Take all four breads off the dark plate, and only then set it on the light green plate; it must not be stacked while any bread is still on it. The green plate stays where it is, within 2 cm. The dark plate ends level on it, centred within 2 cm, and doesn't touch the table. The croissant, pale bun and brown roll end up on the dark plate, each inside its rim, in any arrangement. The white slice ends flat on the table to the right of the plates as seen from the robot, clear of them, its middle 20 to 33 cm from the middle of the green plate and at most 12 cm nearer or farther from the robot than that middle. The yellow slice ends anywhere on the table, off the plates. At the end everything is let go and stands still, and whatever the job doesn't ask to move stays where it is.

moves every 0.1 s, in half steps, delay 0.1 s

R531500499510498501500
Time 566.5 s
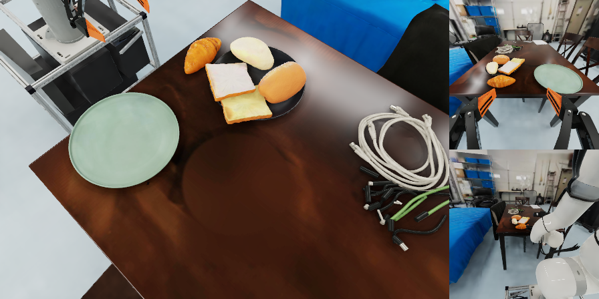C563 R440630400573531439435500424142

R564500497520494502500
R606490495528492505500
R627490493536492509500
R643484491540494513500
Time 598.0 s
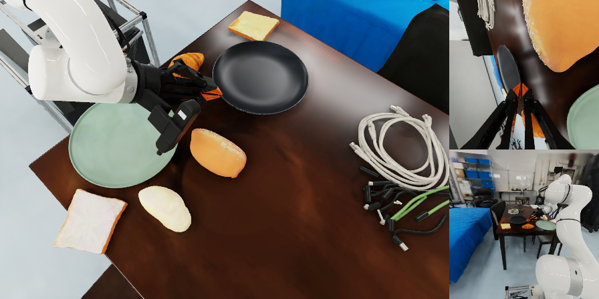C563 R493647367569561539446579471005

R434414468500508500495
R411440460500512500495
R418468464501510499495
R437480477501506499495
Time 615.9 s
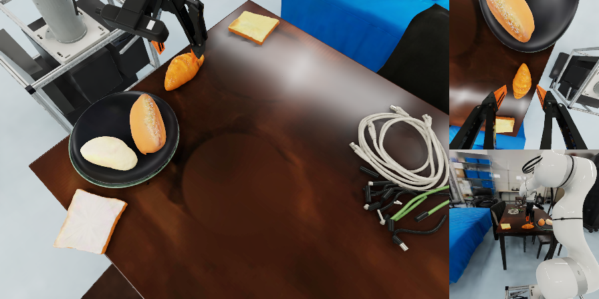C563 R468641388499600497409501542091

R500504508
hold
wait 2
R501522501
R501544501
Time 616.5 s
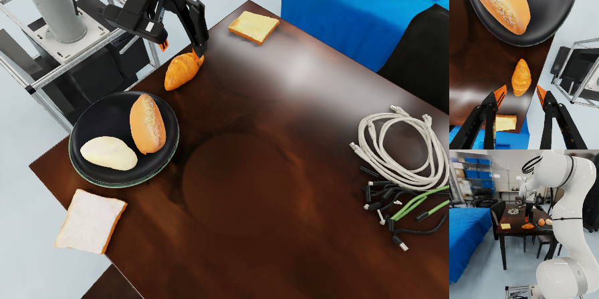C563 R469643390500600499411501545091

R499556504
R499554504
R497540503
R497528503
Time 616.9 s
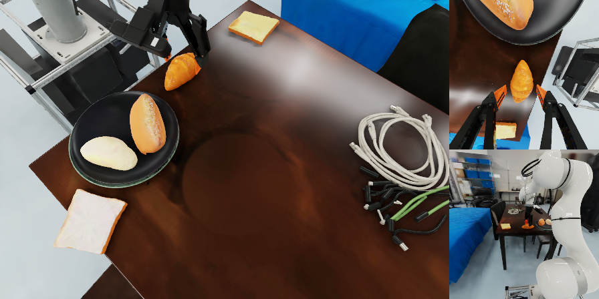C563 R469653391500600499411500545091

R499514501500500500484
R499506501499500501484
R500500500499500501460
R501496501500500500460
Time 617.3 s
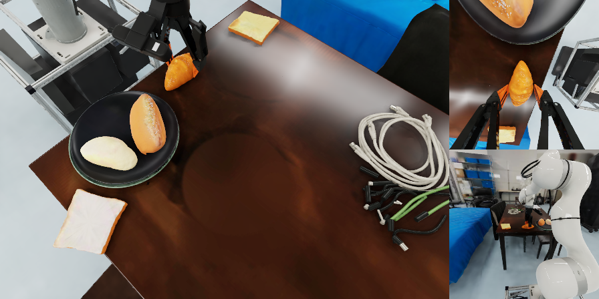C563 R469655391500600499411500545072

R500482500500500500460
R500468500500500500460
R490438485499500499460
R478416474500500497460
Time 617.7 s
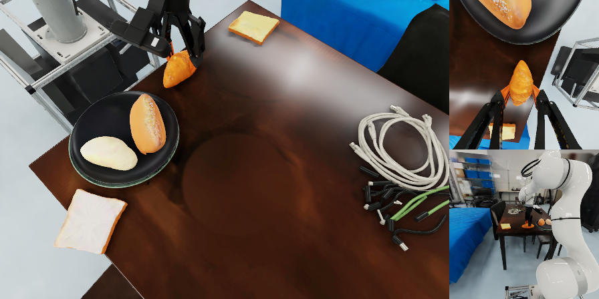C563 R468650391499600499411499545063

R460414452
R449428441499502499490
R453452451
R465468461
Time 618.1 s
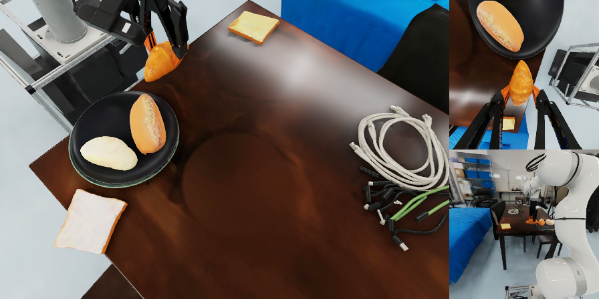C563 R460636382500600499411500546063

R481484479
R494492492
R499496499
R499498499
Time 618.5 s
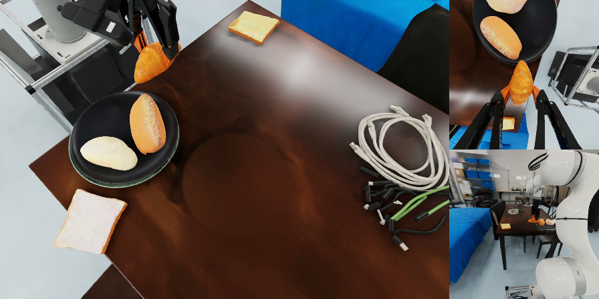C563 R457633379500600499411500546063

R499498499
R499500499
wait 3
R478494477500502500490
R456490456
R430490429500504500490
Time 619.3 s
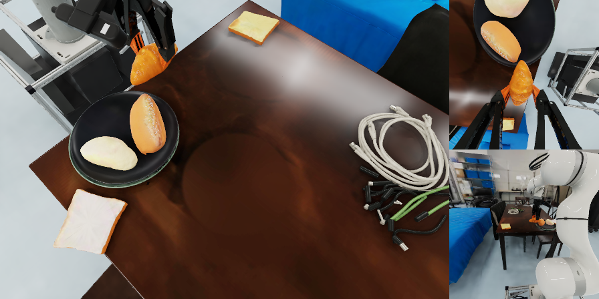C563 R453632376500600499411500546063

R415494412501506499490
R415514412
R424532423
R437546438500504500490
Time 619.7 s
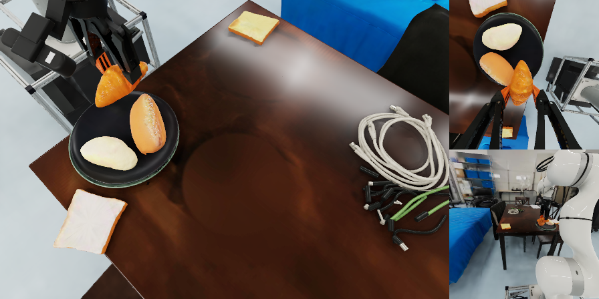C563 R437633359500600499412501548063

R446552447
R459564462
R467574471
R483560489
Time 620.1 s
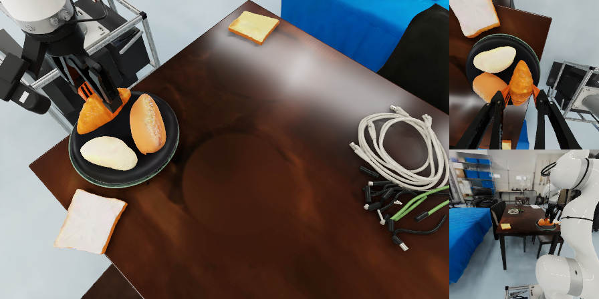C563 R426645348501600498413502549063

R494540500
R501518501500502500514
R500510503500502500514
R500504503500500500511
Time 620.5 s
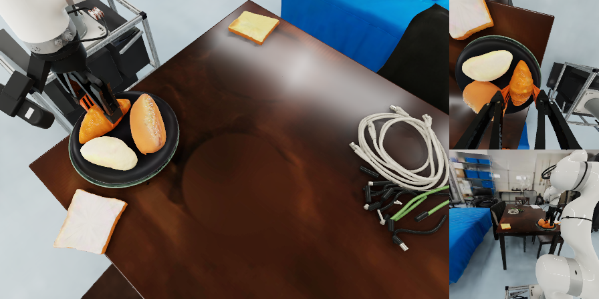C563 R425650347501600499413501550068

hold
hold
hold
hold
R501498501500500500513
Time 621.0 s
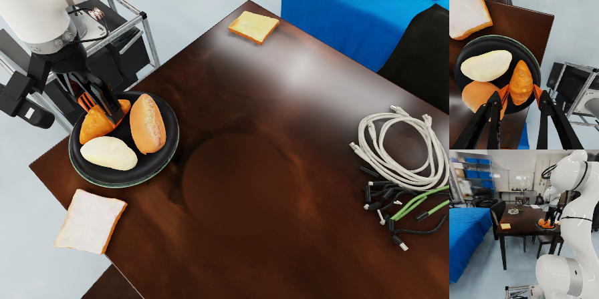C563 R425650347501600499413501550075

R501494501500500500513
R501496501500500500508
R501498499
R501498499
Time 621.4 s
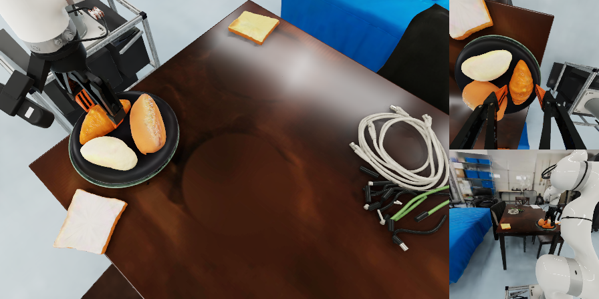C563 R425650348501600499413501550087

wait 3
R501476501
R500454503
R496420507500500500518
R489400517500500500518
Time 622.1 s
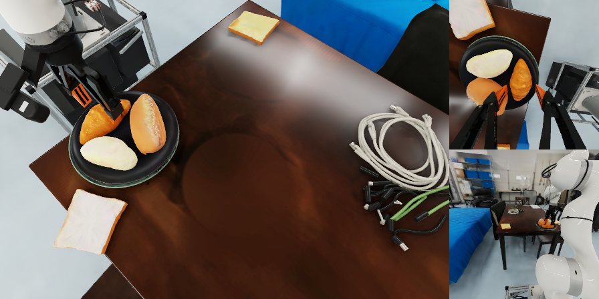C563 R425644349500600500413500550090

R485402525499500499535
R481418532497500497526
R483442530499500499528
R487458526500500500516
